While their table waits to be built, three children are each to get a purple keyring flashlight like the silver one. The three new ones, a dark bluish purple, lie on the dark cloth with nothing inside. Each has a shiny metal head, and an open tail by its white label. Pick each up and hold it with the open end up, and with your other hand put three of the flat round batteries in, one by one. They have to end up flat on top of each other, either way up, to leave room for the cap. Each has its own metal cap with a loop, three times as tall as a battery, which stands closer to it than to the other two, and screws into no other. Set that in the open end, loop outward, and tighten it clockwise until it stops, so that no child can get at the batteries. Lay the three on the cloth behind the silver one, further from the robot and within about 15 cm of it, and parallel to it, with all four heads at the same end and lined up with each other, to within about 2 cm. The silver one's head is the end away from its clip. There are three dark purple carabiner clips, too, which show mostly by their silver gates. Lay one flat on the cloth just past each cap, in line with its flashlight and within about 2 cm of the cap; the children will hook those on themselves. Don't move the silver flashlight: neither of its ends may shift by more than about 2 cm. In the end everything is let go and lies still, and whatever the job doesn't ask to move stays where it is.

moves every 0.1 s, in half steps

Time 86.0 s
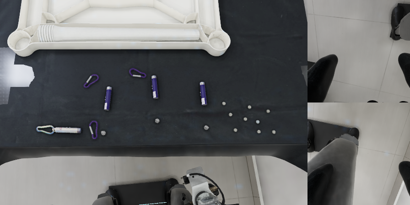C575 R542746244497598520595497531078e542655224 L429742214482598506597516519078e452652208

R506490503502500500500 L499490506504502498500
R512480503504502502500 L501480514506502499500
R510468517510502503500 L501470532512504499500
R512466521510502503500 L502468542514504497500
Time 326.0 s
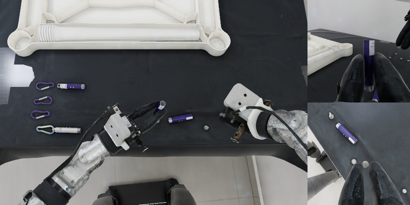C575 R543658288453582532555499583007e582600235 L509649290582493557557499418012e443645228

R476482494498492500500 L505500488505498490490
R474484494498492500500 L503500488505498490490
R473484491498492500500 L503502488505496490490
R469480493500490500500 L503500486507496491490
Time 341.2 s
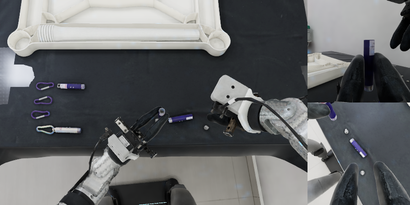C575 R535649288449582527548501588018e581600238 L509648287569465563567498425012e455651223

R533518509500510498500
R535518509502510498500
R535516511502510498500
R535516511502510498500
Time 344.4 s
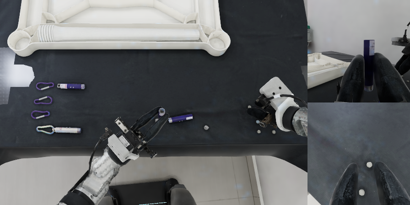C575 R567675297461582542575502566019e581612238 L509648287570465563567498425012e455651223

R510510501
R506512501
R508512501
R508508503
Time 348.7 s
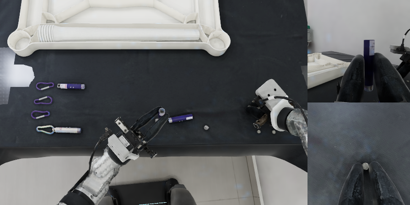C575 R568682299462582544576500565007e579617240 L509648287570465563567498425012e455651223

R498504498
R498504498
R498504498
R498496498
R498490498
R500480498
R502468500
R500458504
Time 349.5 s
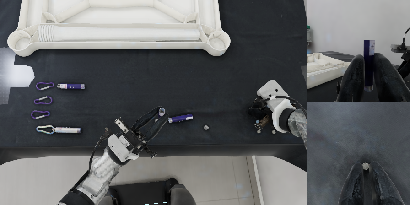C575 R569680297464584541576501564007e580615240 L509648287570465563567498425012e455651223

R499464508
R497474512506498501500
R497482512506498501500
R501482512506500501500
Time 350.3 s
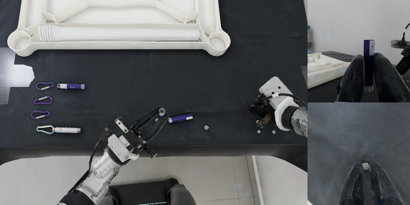C575 R569677298464583542576500565007e581613239 L509648287570465563567498425012e455651223

R498496504
hold
hold
hold
R490494497500496500500
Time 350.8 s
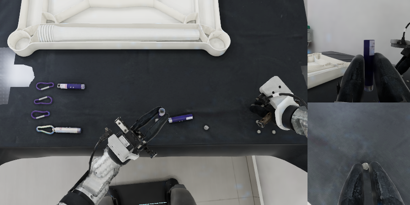C575 R569677299463582543576500565007e581613239 L509648287570465563567498425012e455651223

R480486494500494500500
R473482491500492500500
R471480491500492500500
R471482491500492500500
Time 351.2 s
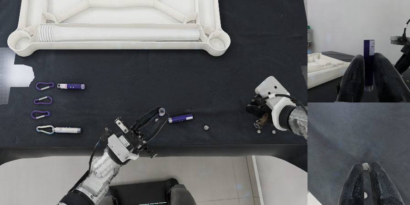C575 R565673297462582542573499568007e581610238 L509648287570465563567498425012e455651223

R471482493498492500500
R471482493498492502500
R478486494498494500500
R481486492500494500500
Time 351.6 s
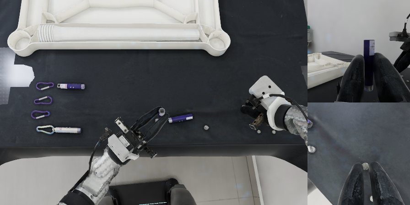C575 R560671296459582540570500571007e582608238 L509648287570465563567498425012e455651223

R476484494500492500500
R473480493500492500500
R471480493500492500500
R471480491500492500500
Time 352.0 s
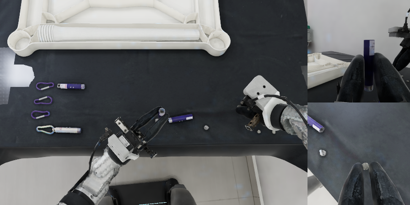C575 R556667295458582538567500575007e582606238 L509648287570465563567498425012e455651223

R471482491500492500500
R471480491500492500500
R478486494500494500500
R478486494498494500500
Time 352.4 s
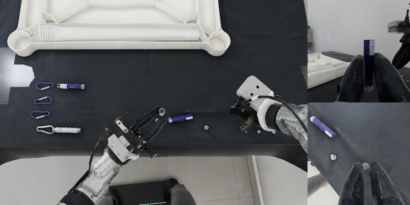C575 R552664294456582536563500577007e582604237 L509648287570465563567498425012e455651223

R476484494498492500500
R473480491500492500500
R473482491500492500500
R471482491500492500500
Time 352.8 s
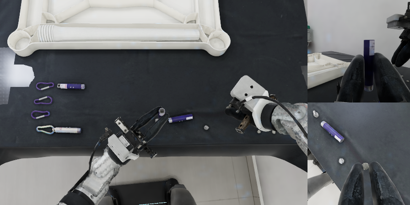C575 R547661293454582534560500580007e582603237 L509648287570465563567498425012e455651223

R471480493500492500500
R469480491498490500500
R479486492498494500500
R479488492500494500500
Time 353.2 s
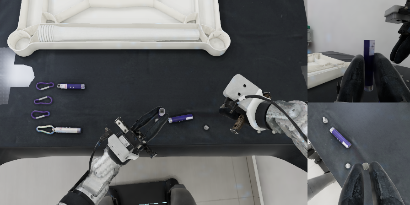C575 R543658292453582532556500583007e581602238 L509648287570465563567498425012e455651223

R475486492500492500500
R473480493500490500500
R471480491500490500500
R469482489498492500500
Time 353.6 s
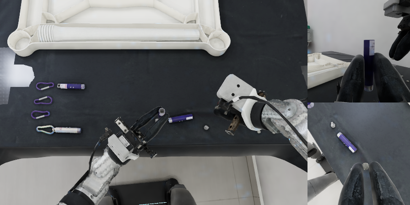C575 R539655291452582530553499585007e581602239 L509648287570465563567498425012e455651223

R467482489498490500500
R469482491500490500500
R479488492500494500500
R477488492498494500500
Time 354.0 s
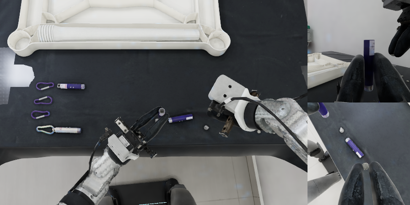C575 R534652289450582528549500587007e581602240 L509648287570465563567498425012e455651223

R473486493500492500500
R469482493500490500500
R471482491500490500500
R471482489498490500500
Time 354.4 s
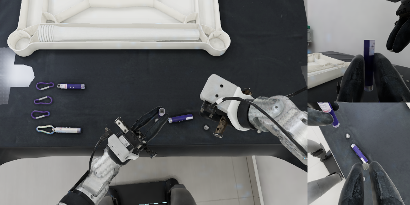C575 R530649289449582526545499589007e580602242 L509648287570465563567498425012e455651223

R471482489498492500500
R469482489498492500500
R477488492500494500500
R479488492500492500500
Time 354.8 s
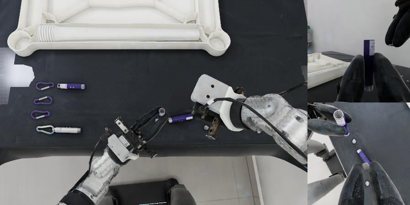C575 R525646287448582523541500591007e579602244 L509648287570465563567498425012e455651223

R474486494500492500500
R469482493500490500500
R469484491498492500500
R473484491498492500500
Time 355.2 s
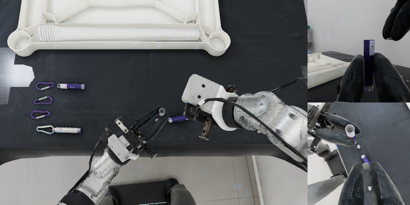C575 R521643286447582521537500593007e577603247 L509648287570465563567498425012e455651223

R471484491500492500500
R473482491500492498500
R472488495500492498500
R476496500
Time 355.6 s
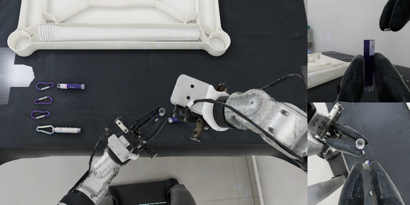C575 R516640285446582519532500595007e574603251 L509648287570465563567498425012e455651223

R480502502
R484502502
R484500502
R484500502
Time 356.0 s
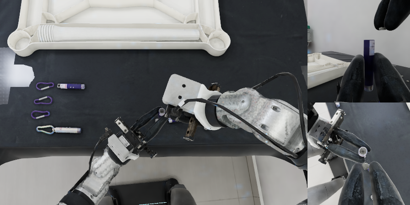C575 R513640285446582518531499595007e572604253 L509648287570465563567498425012e455651223

R486500503
R488502501498498500500
R488502501
R490502501
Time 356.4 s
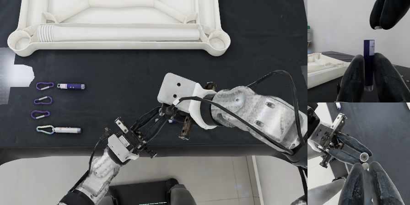C575 R511640285445582517531500595007e571604255 L509648287570465563567498425012e455651223

R490500503
R494500501
R494502501
R494506501
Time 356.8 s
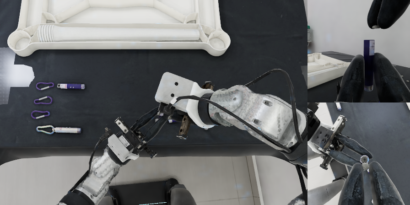C575 R510640286445582517531500595007e570604255 L509648287570465563567498425012e455651223

R494506501
R494506501
R494506501
R492508501
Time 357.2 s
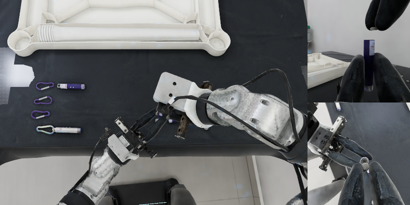C575 R509640286446582518531500595007e570605256 L509648287570465563567498425012e455651223

R494508501
R494508501
R494508501
R494508501
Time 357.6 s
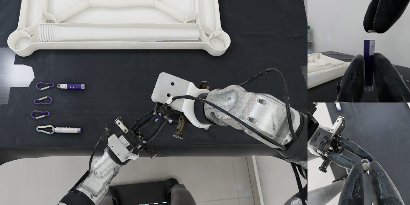C575 R509641286446582517531500595007e569605256 L509648287570465563567498425012e455651223

R494508501
R494506501
R494506499
R496504500
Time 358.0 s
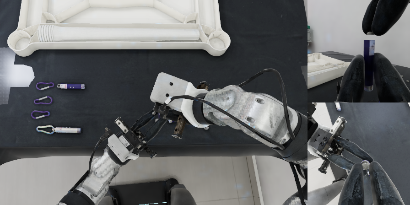C575 R508642286446582517531501595007e569606257 L509648287570465563567498425012e455651223

R496504500
R496502500
R496502500
hold
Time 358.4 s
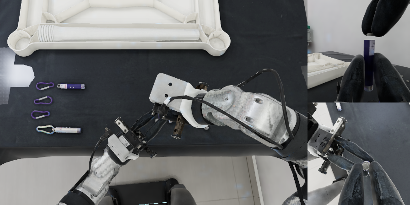C575 R508642286445582517531501595007e569606257 L509648287570465563567498425012e455651223

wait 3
R500500502
R500500504
R502500504
hold
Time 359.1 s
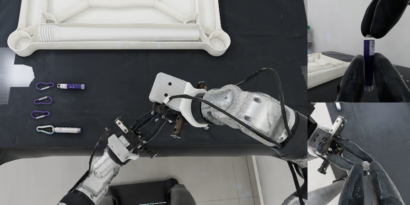C575 R508642286446582516531501595007e569606257 L509648287570465563567498425012e455651223

hold
hold
hold
R500498502502500500506
R500498502502500500506
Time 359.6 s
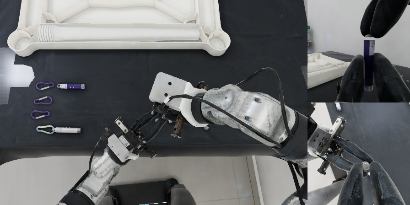C575 R508642286445582517530501595010e569606257 L509648287570465563567498425012e455651223

R500498502502500500505
hold
hold
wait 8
R510496497
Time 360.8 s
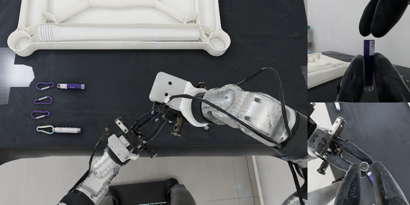C575 R508642287445582517531501595013e569606257 L509648287570465563567498425012e455651223

R523492492
R529490491
R527490487
R519494490
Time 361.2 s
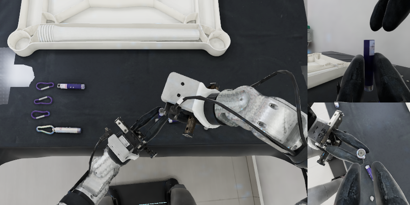C575 R513640286446582518532500595013e572603253 L509648287570465563567498425012e455651223

R521500492498500500500
R523508494498502500500
R531512495498506500500
R531512495
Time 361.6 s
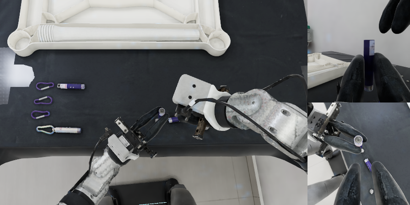C575 R518641285447582519534500594013e575602249 L509648287570465563567498425012e455651223

R528510497500506502500
R528508499
R528510497500506502500
R522508498
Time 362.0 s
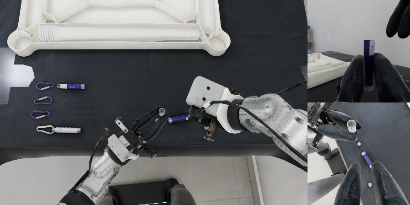C575 R524643285447582522538500593013e578601244 L509648287570465563567498425012e455651223

R522510498498504502500
R522512498498506502500
R530516499498508500500
R530516499500508500500
